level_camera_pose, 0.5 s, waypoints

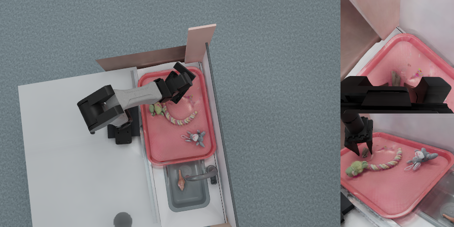R 6 1148 216, 26 91 33, 77 1 -63, 47. Camera 1168, 0 99 11, 100 0 0
R501787304526591533577501437047

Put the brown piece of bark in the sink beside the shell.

R502787306527589537578502438048
